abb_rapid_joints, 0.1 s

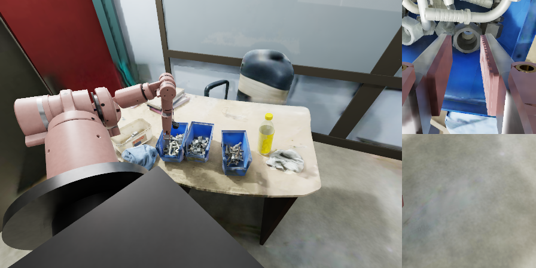R joints -101 83 115 -97 31 45 -16, 583 -454 10, 75 0 -66, 2 -100 2, 81. L joints -86 -46 89 -118 -51 109 8, 370 609 111, -6 12 -99, -67 -74 -4, 19. Torso joints 162. Base. Head 44 42. Camera 41 39 724, 53 53 -67, 70 -71 -1
T_ROB_R: MoveAbsJ [-101.0,83.0,115.3,-97.5,30.8,44.7,-16.1], vmax, fine, tool0;
T_ROB_R: g_MoveTo 81.0;
T_ROB_L: MoveAbsJ [-85.7,-46.1,88.6,-118.4,-50.6,108.6,8.4], vmax, fine, tool0;
T_ROB_L: g_MoveTo 19.3;
Set_torso [162.0];
Set_base [0.0,0.0,0.0];
Set_head [44.4,41.9];

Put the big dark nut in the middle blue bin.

T_ROB_L: MoveAbsJ [-85.6,-44.4,89.8,-117.9,-52.0,107.7,15.3], vmax, fine, tool0;
T_ROB_L: g_MoveTo 18.9;
Set_head [44.2,41.9];
